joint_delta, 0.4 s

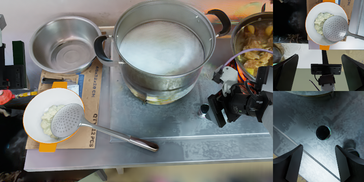R joints -18 76 46 -35 -38 -46, 285 -254 98, 50 48 -72, 62 -78 -8, 65. L joints 12 85 109 -87 5 10, 273 298 313, 47 0 -88, 1 -100 0, 87. Camera -30 3 803, 49 -1 -87, -4 -100 -1

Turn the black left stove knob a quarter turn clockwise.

R505620410744425438497
